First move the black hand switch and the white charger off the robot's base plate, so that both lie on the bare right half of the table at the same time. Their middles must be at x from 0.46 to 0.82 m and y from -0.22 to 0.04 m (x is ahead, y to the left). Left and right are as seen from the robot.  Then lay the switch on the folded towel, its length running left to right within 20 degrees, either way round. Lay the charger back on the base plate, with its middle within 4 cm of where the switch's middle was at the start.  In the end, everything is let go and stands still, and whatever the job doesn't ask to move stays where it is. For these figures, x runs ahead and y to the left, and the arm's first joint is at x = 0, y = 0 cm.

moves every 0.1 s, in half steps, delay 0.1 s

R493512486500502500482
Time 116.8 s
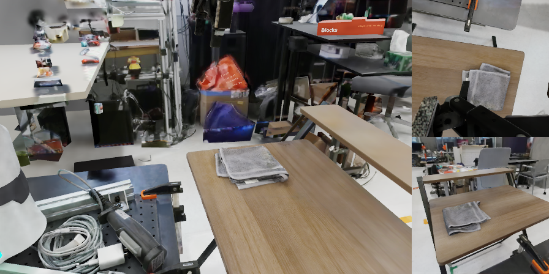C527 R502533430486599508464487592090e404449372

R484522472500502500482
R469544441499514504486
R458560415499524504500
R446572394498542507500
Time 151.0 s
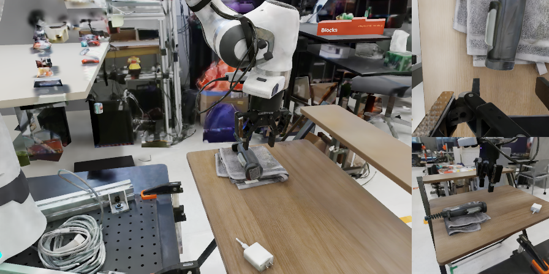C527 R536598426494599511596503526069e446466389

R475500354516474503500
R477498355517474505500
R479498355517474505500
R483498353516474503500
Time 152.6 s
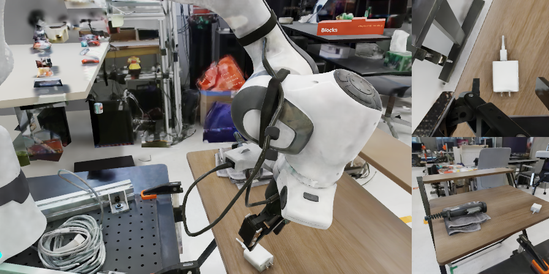C527 R527612362478594527581502558069e455470365

R518512496
R516514497
R511516496
R507514495
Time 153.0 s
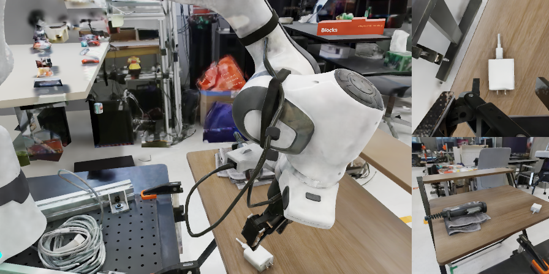C527 R529612362480594527581500558069e455470365

R505510496
R501504497
hold
hold
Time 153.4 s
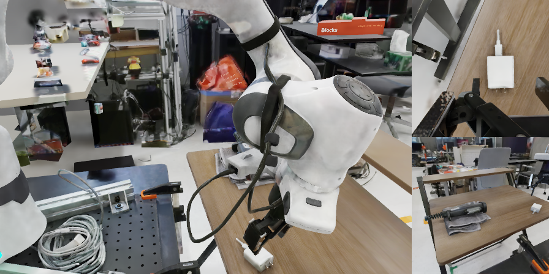C527 R529614361481594527581500558069e456471366

hold
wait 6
R493514505
R490530508
R486556513
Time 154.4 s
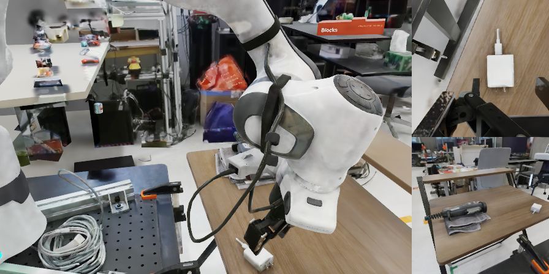C527 R529614361481594527581500558069e457472366

R483580517
R483582519
R486576520
R493552515
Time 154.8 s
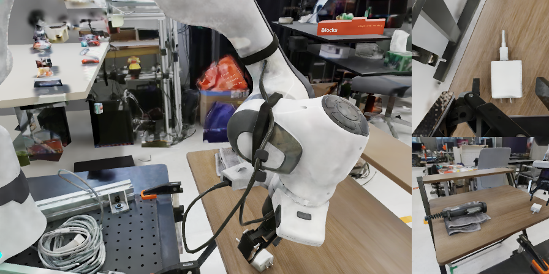C527 R527622363481594527581500558069e459474367

R498528511
R501512508
R504504505
R504504505
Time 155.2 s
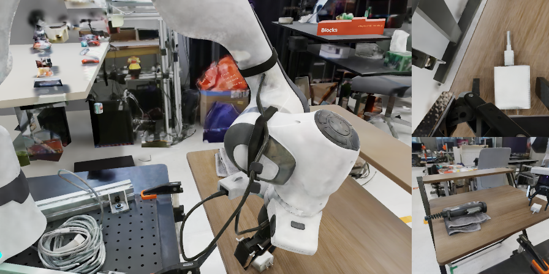C527 R526627364480594526581501558069e462477367

R504504505
R502504506
R501504504
hold
R497504497
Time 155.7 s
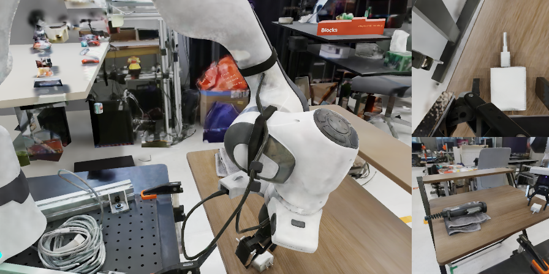C527 R527627365481595526581500558069e462477367

R497504497
R497502497
hold
hold
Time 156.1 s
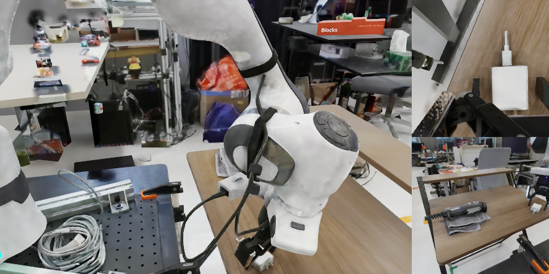C527 R526627364481594527581500558069e462477366

hold
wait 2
R500498500500502500460
R500498500500502500460
R500498500500502500460
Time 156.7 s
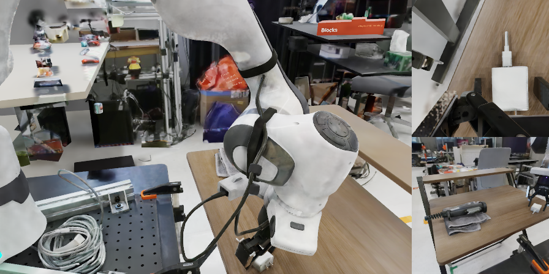C527 R526627365481594527581500558060e462477366

R500498500500502500460
R500498500500502500460
R500498500500502500461
R500486500500502500461
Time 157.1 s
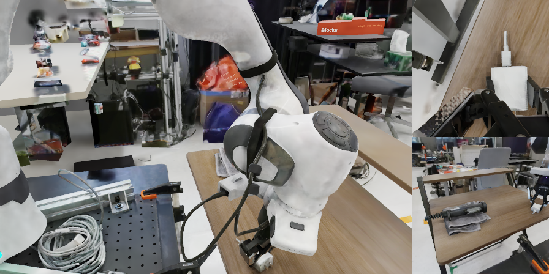C527 R526627365481594527582500558039e462477366

R500474500500500500461
R498446501
R496418499
R475382502
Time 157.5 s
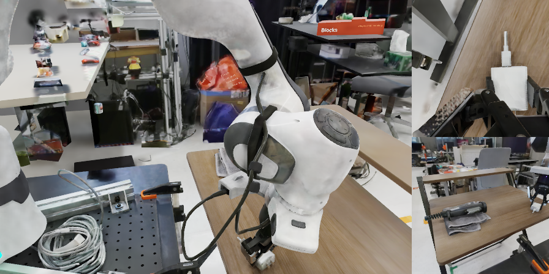C527 R528625365482595527582499558039e460475366

R455356505499496504490
R415358513498492505490
R384370519498488505490
R350406527498488505490
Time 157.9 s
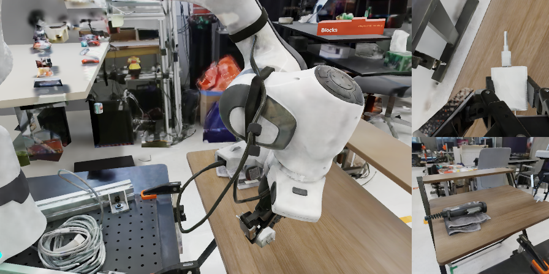C527 R524609365483595528581497559039e450466366

R330434530498488505490
R322460530498488505490
R324474530497488503490
R330484528496486499490
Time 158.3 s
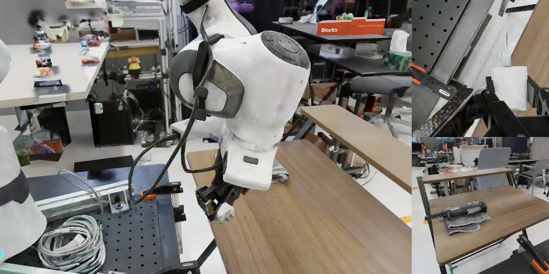C527 R503601370478594527577499564039e433456366

R334486528495486498490
R338498527497486497490
R344508527496486495490
R358536524498486494490
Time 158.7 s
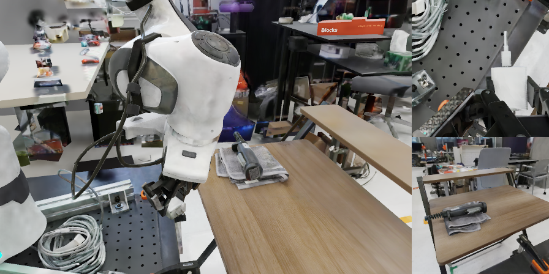C527 R479602374475594525573501568039e418451366

R371560520498486494490
R403578515499488496490
R432588511499490498490
R463578504499494498490
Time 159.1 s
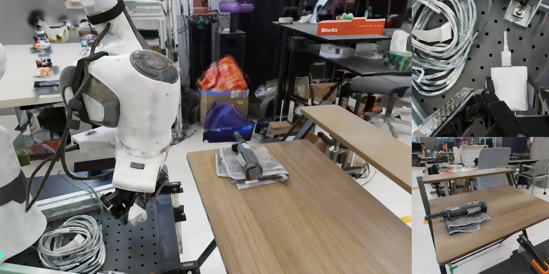C527 R461610377476594523570500572039e413450366

R485570499498494501490
R497554497499494503490
R504540499
R511528502
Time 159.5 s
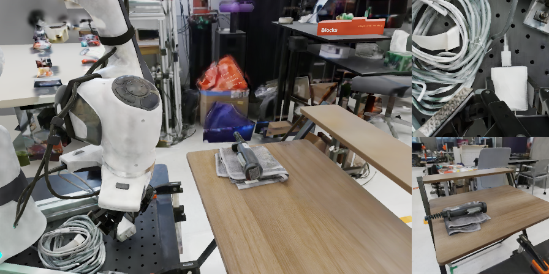C527 R455619377476594523569500573039e423452369

R516520503
R517512505
R517508505
R515506505
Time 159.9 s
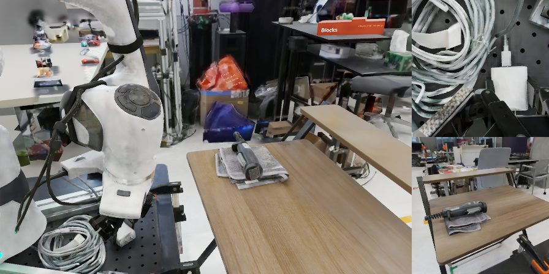C527 R455622376476594522568500573039e428454370

R515504505
R515504505
R513504506
R508502506
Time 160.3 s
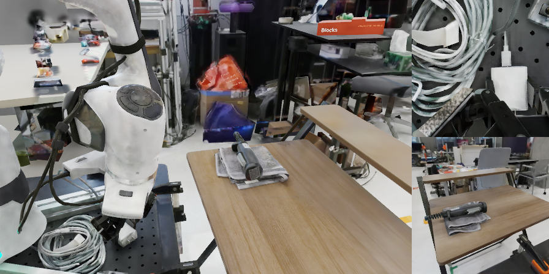C527 R456622377476594522568500573039e429454371

R503502503
hold
hold
hold
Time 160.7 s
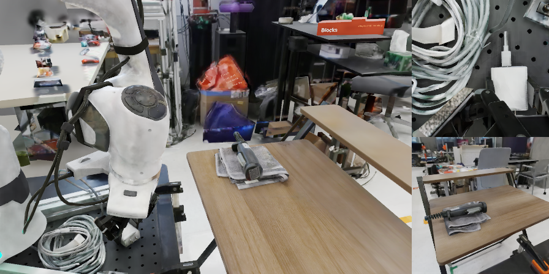C527 R457623377476594522567500574039e430455371

hold
hold
R500498500500502500520
R500498500500502500520
R500498500500502500520
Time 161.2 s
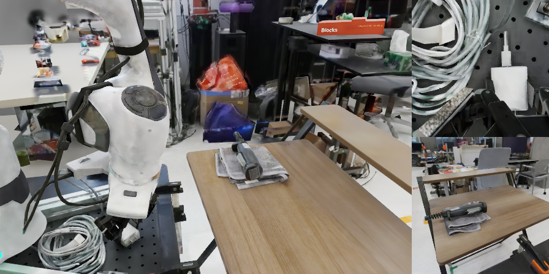C527 R457623377476594522567500574043e430455371

R500496500500500500512
R505478496
R509460490
R517422483
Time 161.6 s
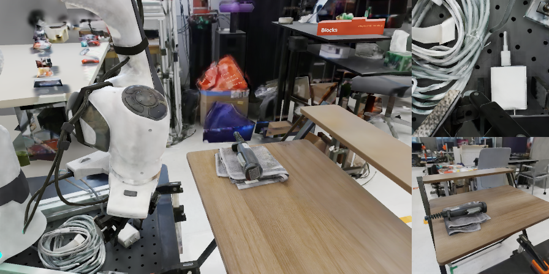C527 R457622377475594522567501574059e428454370

R524388477
R525368474
R526360472503506497500
R517382475501506497500
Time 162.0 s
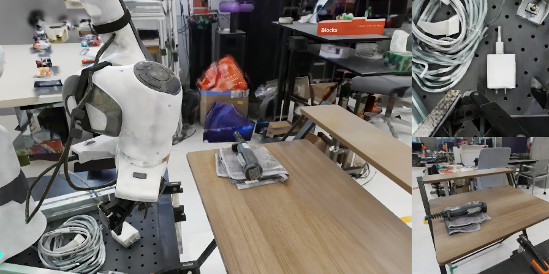C527 R461610374474594521566501575059e415451366

R509406478
R499442484
R493470487
R492488488
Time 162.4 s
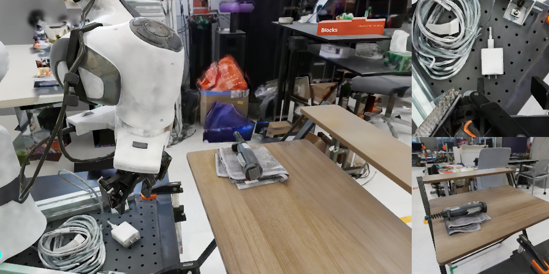C527 R465597373477594523567498574059e397450363

R489496487
R489498487
R489498487
R492498488
